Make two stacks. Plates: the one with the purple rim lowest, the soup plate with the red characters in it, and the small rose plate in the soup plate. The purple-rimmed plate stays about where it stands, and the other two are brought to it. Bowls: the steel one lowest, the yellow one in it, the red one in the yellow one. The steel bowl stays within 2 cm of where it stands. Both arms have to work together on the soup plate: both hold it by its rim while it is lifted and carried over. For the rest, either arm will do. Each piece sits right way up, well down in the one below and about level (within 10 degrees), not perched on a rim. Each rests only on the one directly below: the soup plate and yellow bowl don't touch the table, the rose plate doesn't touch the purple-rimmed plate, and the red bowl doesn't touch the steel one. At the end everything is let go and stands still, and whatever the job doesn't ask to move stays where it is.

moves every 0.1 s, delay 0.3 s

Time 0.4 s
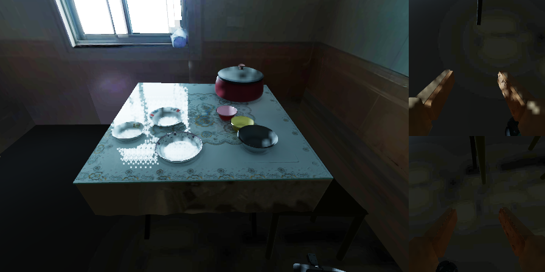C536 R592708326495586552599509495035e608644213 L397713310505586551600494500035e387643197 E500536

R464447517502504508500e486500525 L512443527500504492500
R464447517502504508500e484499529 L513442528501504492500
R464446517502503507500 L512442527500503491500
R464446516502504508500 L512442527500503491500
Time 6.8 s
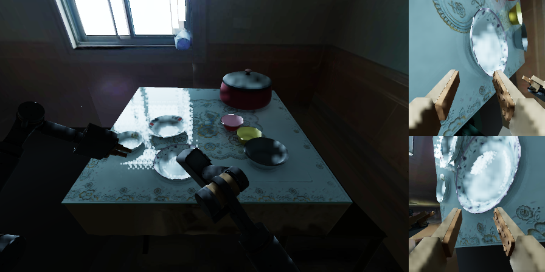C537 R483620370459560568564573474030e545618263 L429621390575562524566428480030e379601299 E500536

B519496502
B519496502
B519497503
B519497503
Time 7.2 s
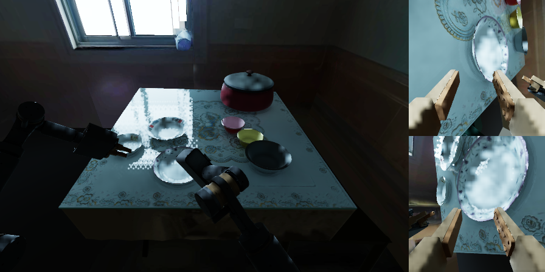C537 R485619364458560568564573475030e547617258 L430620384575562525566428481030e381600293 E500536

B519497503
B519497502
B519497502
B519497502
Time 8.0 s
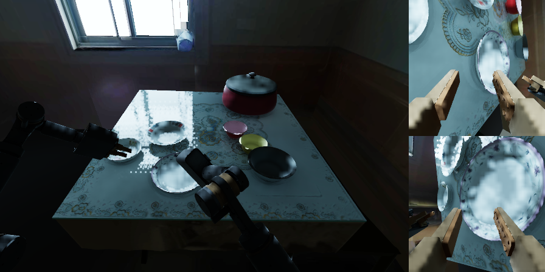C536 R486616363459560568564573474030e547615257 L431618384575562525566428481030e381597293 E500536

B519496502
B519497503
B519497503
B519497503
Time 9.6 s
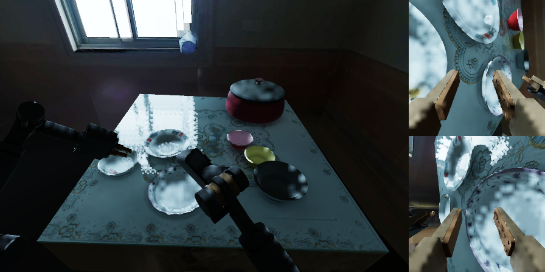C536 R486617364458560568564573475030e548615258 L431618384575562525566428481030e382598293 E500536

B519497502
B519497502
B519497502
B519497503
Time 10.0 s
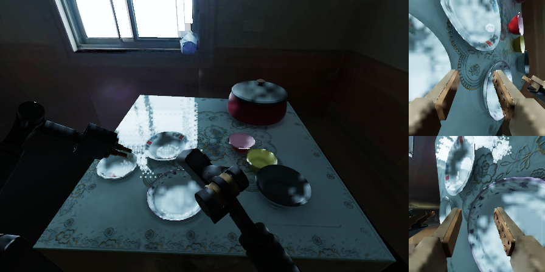C536 R487618362458560568564573475030e550616257 L432619382574562525566428481030e383599291 E500536

B519496503
B519496502
B519496502
B519497502
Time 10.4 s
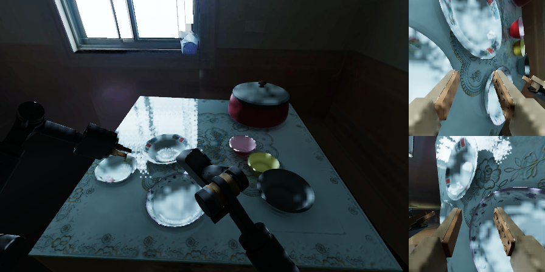C537 R490617366457560567564573475030e554615261 L435618385574562526567428482030e387598294 E500536

B519497503
B519497503
B519497502
B519497502
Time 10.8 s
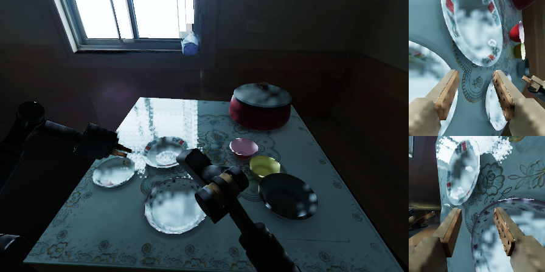C537 R485620362458560568564573475030e548618256 L430621381574562525566428481030e381601290 E500536

B519497502
B519497503
B519497503
B519496503
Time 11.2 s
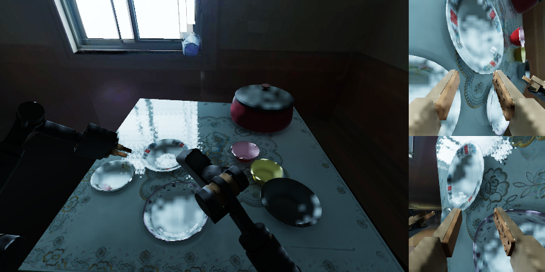C536 R485616366459560568564573474030e547614260 L431618386575562525566428481030e381597295 E500536

B519496502
B519496502
B519497502
B519497502
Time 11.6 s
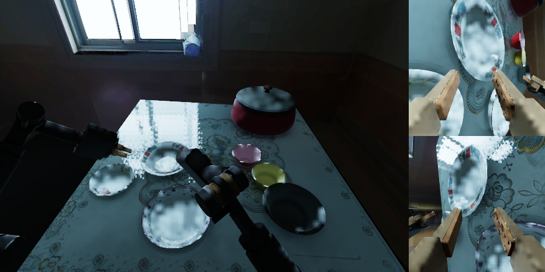C536 R486618364459560568564573474030e548616258 L432619384575562525566428481030e382599293 E500536

B519497503
B519497503
B519497503
B519497502
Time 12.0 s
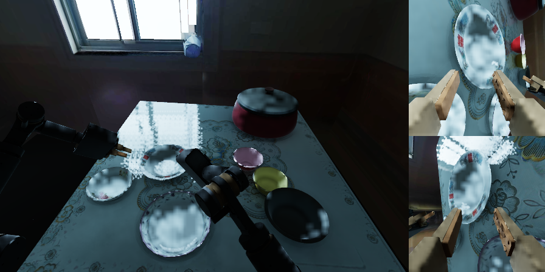C536 R486616363459560568564573474030e548614257 L431618383575562525566428481030e382597292 E500536

B519497502
B519497502
B519497503
B519497503
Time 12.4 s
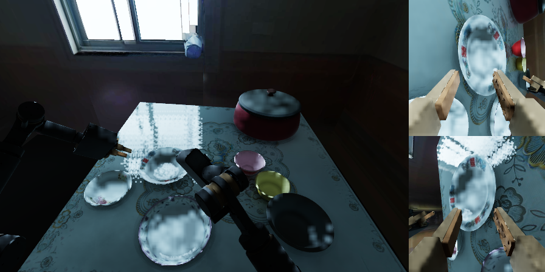C536 R486618364457560567564573476030e551616259 L431619383574562526567428482030e384599291 E500536

B519496503
B519496502
B514497501
B509498501
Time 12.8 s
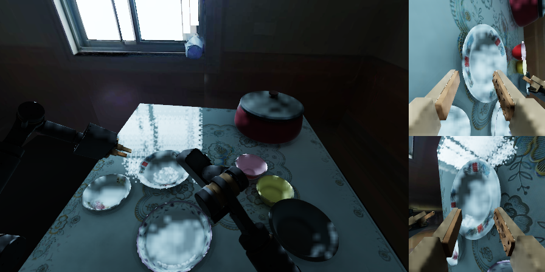C536 R485616367458560568564573475030e548614261 L431617387574562525566428481030e382597295 E500536

B505498501
hold
hold
hold
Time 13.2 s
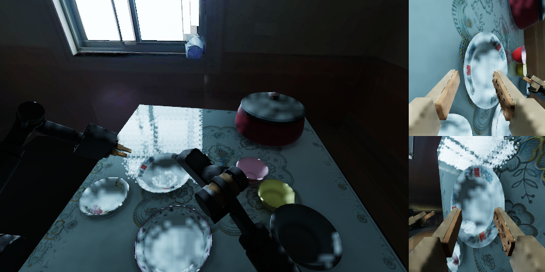C536 R487616364458560567564573475030e550614259 L432618383574562526567428482030e383597292 E500536

hold
E490590
E490590
E496544
E499508
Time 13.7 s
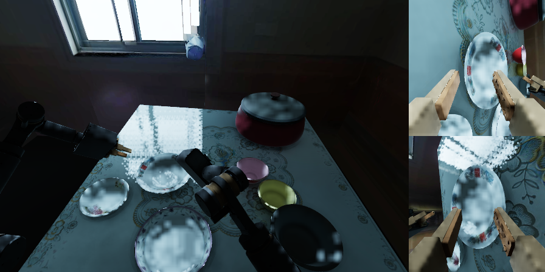C536 R487616364458560567564573475030e550614259 L432618383574562526567428482030e383597292 E500539

hold
hold
R500507499499500501500 L502505499499501500500
R500513499499500502500 L505511499
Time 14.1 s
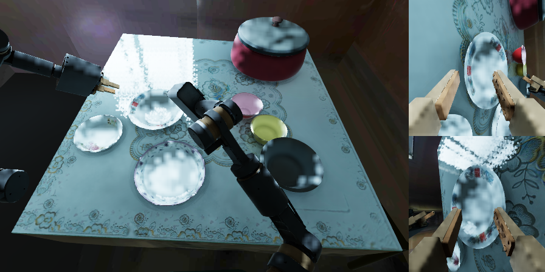C554 R484610359456560566565573477030e550609255 L428611377574562527567428483030e382591284 E498554

R500518500498501502500 L508516499498502499500
R501523500497501503500 L511520499497503499500
R500525500497501503500 L513522500497502499500
R499527502497501503500 L514523499497502499500
R496521506 L514518501
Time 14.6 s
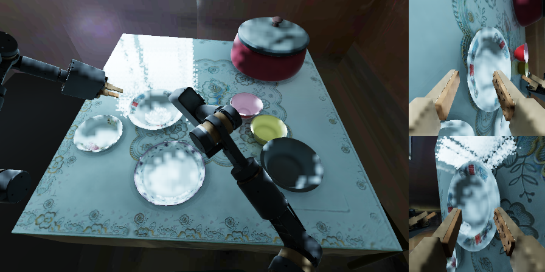C554 R484614359455561566563574475030e550610253 L430616376575562525566427483030e383592284 E498554

R494515509 L514514503
R494510509 L511509502
R496507507 L508506501
R498503503 L504503501e497498501
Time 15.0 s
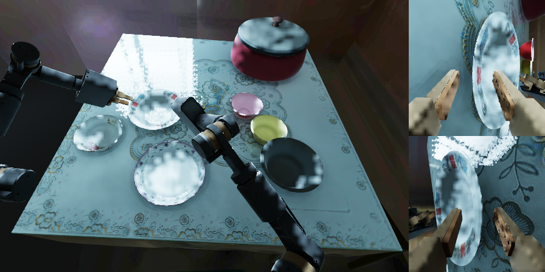C554 R482626360453561564560575472030e552612252 L437625377576562521565425484030e387591285 E498554

Le495498501
hold
hold
hold
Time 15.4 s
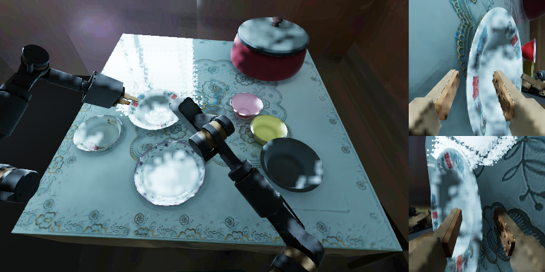C554 R481628363453561564560575472030e552611254 L440627377576561521565425483030e388591286 E498554

R500500500500500499470 L500501500500500500470
R500500500500500500470 L500501500500500500470
R500500500500500500480 L500500499500500500480
R500500500500500500489 L500499500500500500491
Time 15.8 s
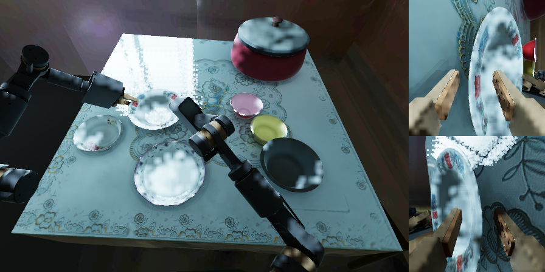C554 R481628363453561564560575472025e552611254 L440628377576562521565426484026e388591286 E498554

R500500500500500500489 L500500500500500500492
R500500500500500500489 L500500500500500500492
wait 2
R500492500 L500492499
R500485501500498500490 L500485499
R501476497 L501477494500498500492
R504470493501498500490 L502471489501497500492
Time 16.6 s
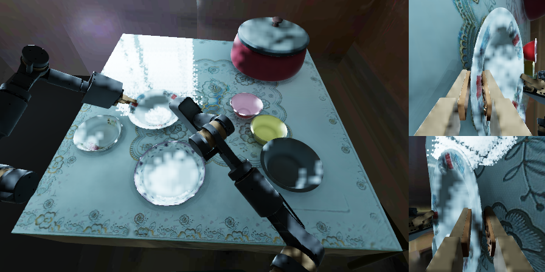C554 R481627363453561564560575472011e552611254 L440627377576562521565426484010e388591285 E498554

R506477483500497500490 L506479478501497500492
R509486474500497500490 L508488468500497500492
R512494464500496500490 L511497458500497500492
R514500457500496500490 L513501451500497500492
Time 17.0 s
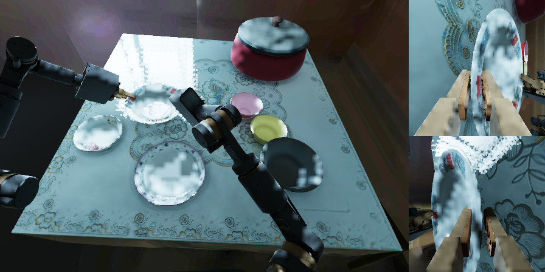C554 R482619361451561563560575473011e551609255 L440619375575562522565425486009e387594284 E498554

R515501456500496500490 L513503449500497500492
R515501456500496501490 L514503449500496500492
R515501456500496501490e499512461 L514503449500496500492
R514501456500496500490e499509461 L514502449500497500492
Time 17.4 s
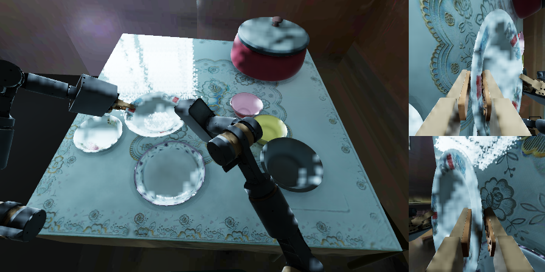C554 R488615344448561559562575477011e551616243 L446614355574562527566425491009e388611270 E498554

R514501456500496500490 L514502448500497500492
R514501456500496500490 L514502448500497500492
R513503461500497500490 L513505454500497500492
R511506466500497500490 L512507460500497500492
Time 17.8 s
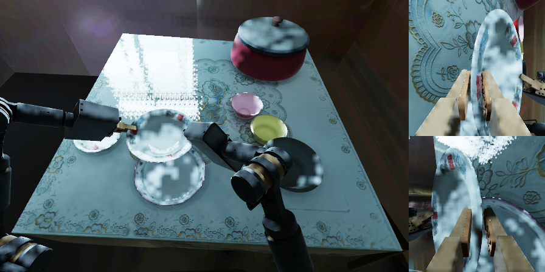C554 R495615325444561556563576481011e552621227 L452614333572562532567426495009e392623255 E498554

R507511478 L508511474
R504514489499498500490 L504515486500499499492
R502509495 L501509494
R501502500 L500503498
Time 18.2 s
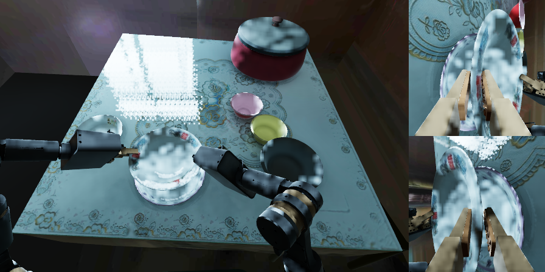C554 R500617309441561553564575484011e556624215 L456616315570562536567426498009e397631242 E498554

L500500500
hold
R501506500503500500490 L501506500503501501492
R501513499505500500490 L501512499505501501492
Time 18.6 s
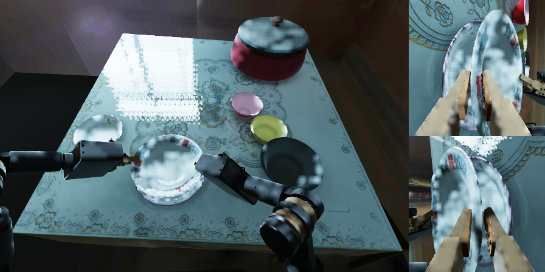C554 R500620307441562552564575484011e558625212 L457620312570562536566425500009e398634237 E498554

R501514498503500500490 L500513498504500500492
R501512499503500499490 L500511499503500500492
R500507500 L500506499
R500502499 L500502499
hold
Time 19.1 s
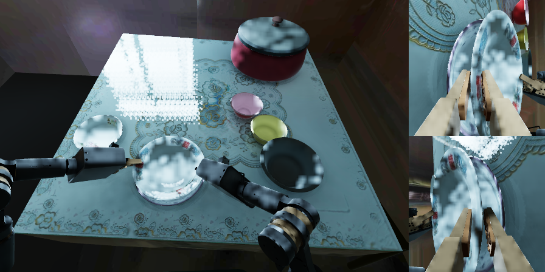C554 R501624307440558556564576489011e562627207 L457623313570559540566425495009e398635231 E498554

hold
R500500500500500500514 L500501500500500500514
R500500500500500500509 L500501500500500500511
R500500500500500500506 L500500500500500500507
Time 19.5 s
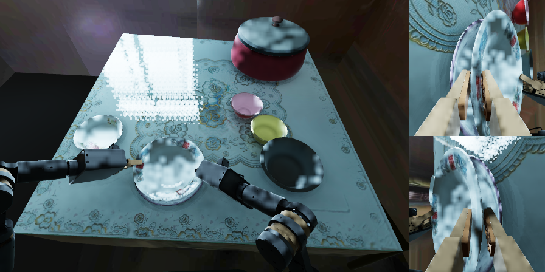C554 R501625307441558556564576490011e563627206 L457624313570559540567426494009e398636229 E498554

hold
R506497500 L495496501
R511494499 L489493501
R519489497 L481491504
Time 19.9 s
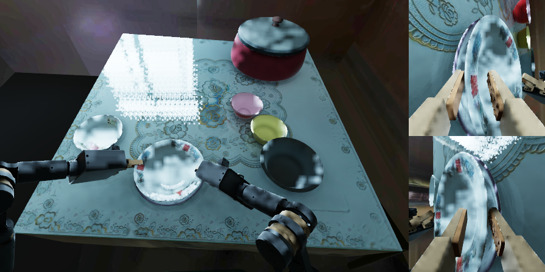C554 R501625307441558556564576490020e563628206 L457625313569560540567426493020e397636229 E498554

R526485495500499501500 L475490506498499499500
R535486492500497501500 L467494510495496499500
R542487489500495500500 L461498515494495500500
R548490487500495500500 L454500518492494500500
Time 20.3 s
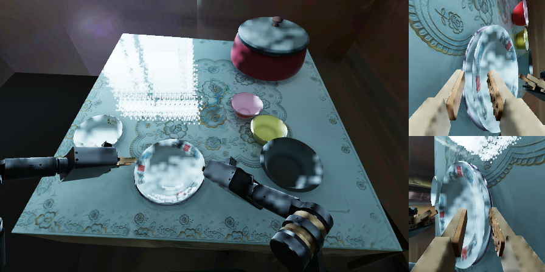C554 R507621306440558556564576490020e565628207 L451622313570559540567426493020e393634232 E498554

R553492486501495500500 L448499520490493499500
R555494485501494500500 L446499521490493499500
R555495485501494500500 L445499522491492500500
R556495485501495499500 L447499521491493500500
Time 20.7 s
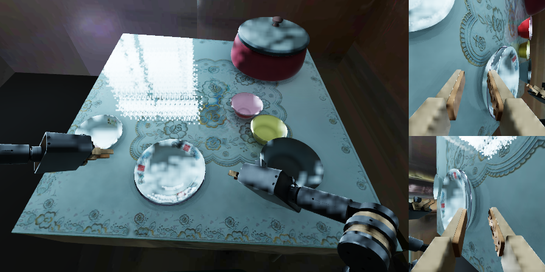C554 R526616300436558550565576495020e573632211 L433621319568563538566425506020e383630238 E498554

R556495485500494499500 L449499520491493499500
R554495486500494500500 L457499517492494499500
R553496488501496500500 L465499514493495500500
R545497490501497499500 L474499510495496500500
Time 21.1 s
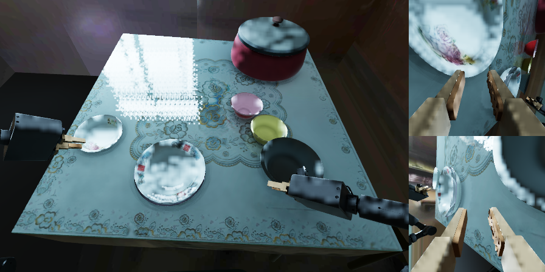C554 R549615292431558543565576502020e588636217 L410621328565568535564427524020e371623245 E498554

R537497491500497499500 L482499507497498499500
R526498493500497500500 L492499504
R519499496 L498499501
R510499498
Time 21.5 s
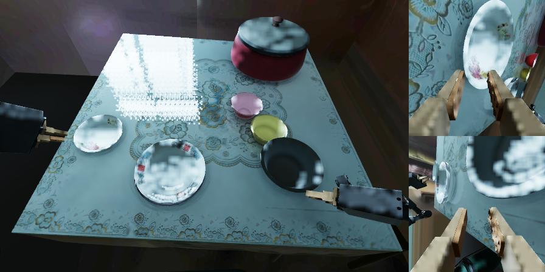C554 R569613286428558538564576508020e603637222 L397621333563570532562429534020e364617249 E498554

R503500500
hold
hold
L503505501500499500505
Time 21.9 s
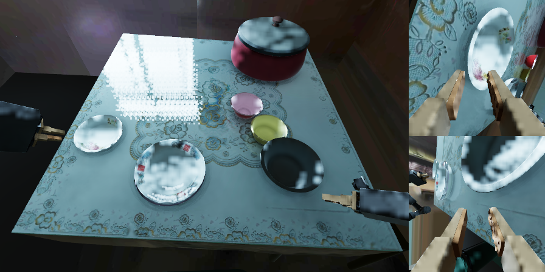C554 R576612285427558537564576509020e610637223 L395621333563570532561429534020e363616250 E498554

L505510501499499501505
L509515501
L511517503
L511516503
L511514504
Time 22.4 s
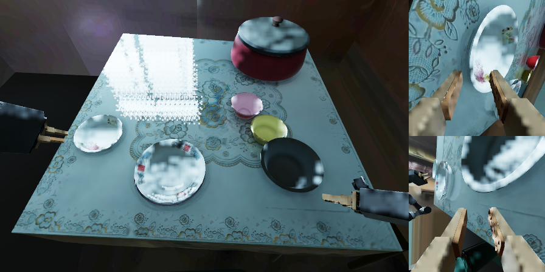C554 R576612285427558537564576509020e610637223 L396623334563571532562430535024e364617250 E498554

L509511504
L507507503
L504503501
hold
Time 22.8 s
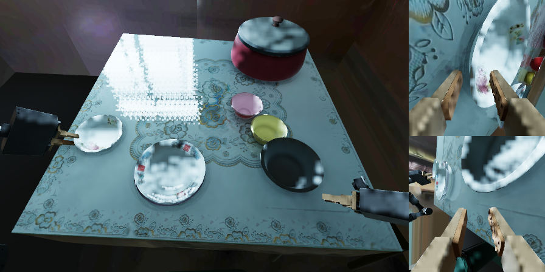C554 R576612285427558537564576509020e610637223 L401630336563571532562430535024e368619249 E498554

hold
hold
L500501500500499500476
L500501500500499500476
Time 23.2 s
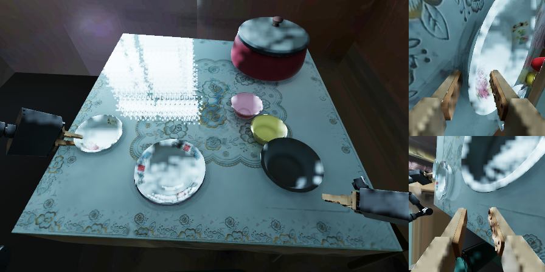C554 R576612285427558537564576509020e610637223 L403631336563571532562430536024e369620249 E498554

L500501500500500500485
L500500500500500500494
L500500500500500500494
L500500500500500499494
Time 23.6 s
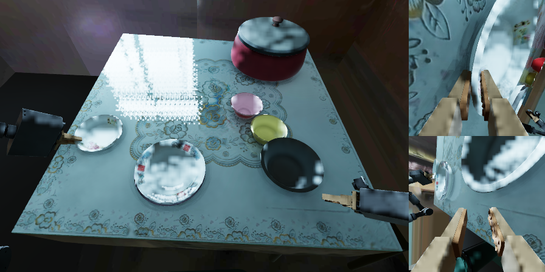C554 R576612285427558537564576509020e610637223 L403631336562571532562430536007e369620248 E498554

L503495499500502500494
L507490497500504500494
L513482496500507500494
L517476495500509500494
L524471492500511500494
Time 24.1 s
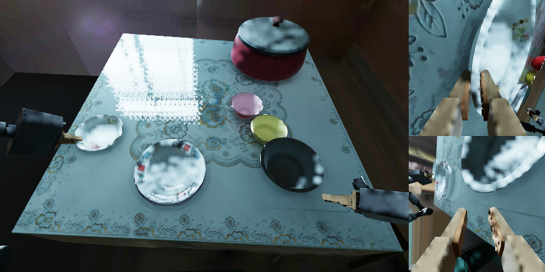C554 R576612285427558537564576509020e610637223 L404630335563571531562430535007e369620249 E498554

L530470490500513500494
L537480488501515500494
L542490485501515500494
L545495483500515500494
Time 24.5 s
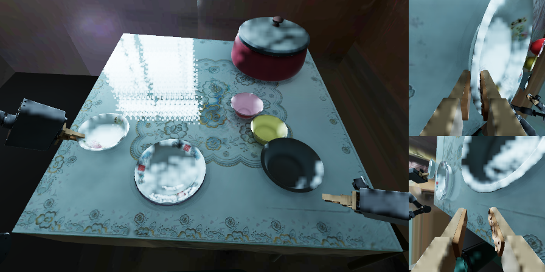C554 R576612285427558537564576509020e610637223 L411622332566572521566430527007e369616255 E498554

L547498483500516500494
L549499483500516500494
L549499483500516500494
L548500483500516499494
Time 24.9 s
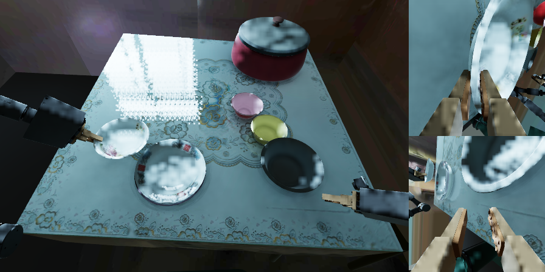C554 R576612285427558537564576509020e610637223 L431616325570572504571430509007e375613263 E498554

L547501483500515499494
L540505486500512500494
L534508488500510500494
L524508491500508500494
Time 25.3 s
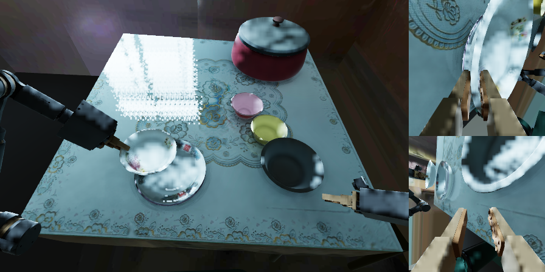C554 R576612285427558537564576509020e610637223 L452616318569571487571430491007e385612269 E498554

L516506494500506500494
L508503498
hold
hold
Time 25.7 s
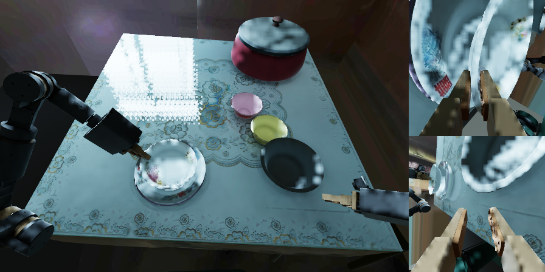C554 R576612285427558537564576509020e610637223 L465619313566571477569430481007e393612271 E498554

hold
hold
L497506498501500498494
L494512497502500497494
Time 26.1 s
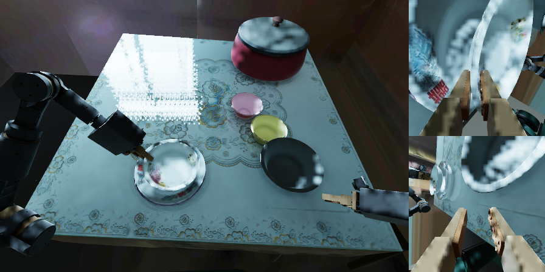C554 R576612285427558537564576509020e610637223 L466620313566571476569430481007e394612271 E498554

L494514497501500498494
L497512499501500498494
L499507500
L500502499
hold
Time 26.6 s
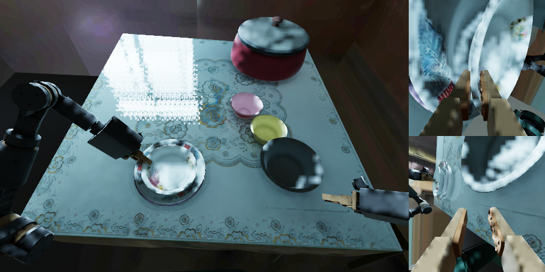C554 R576612285427558537564576509020e610637223 L465624312568569478566428478007e392615268 E498554

hold
L500500500500500500514
L500501500500500500511
L500500500500500500507
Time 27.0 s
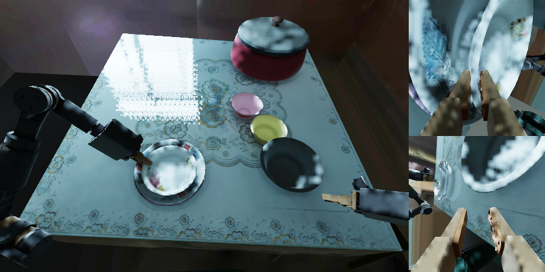C554 R576612285427558537564576509020e610637223 L464625312569569478565428478007e392616267 E498554

hold
L493497502
L487494503
L486490505
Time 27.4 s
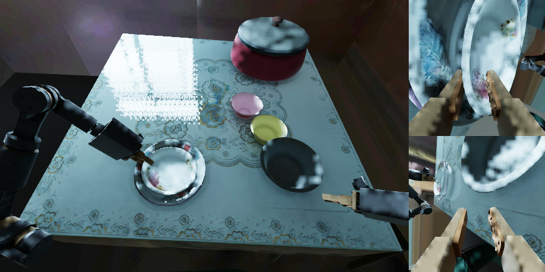C554 R576612285427558537564576509020e610637223 L465624312569569478565427478018e392616267 E498554

L486487506501499501500
L496482505502496501500
L506478504503494501500
L519482507504494502500
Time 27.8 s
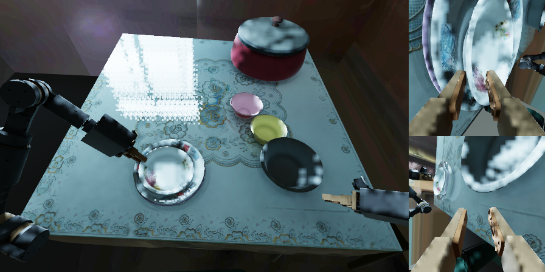C554 R576612285427558537564576509020e610637223 L461622313569569478565427478018e390614268 E498554

L528486510505494503500
L540494513506492503500
L551501516507489503500
L556503516508489504500
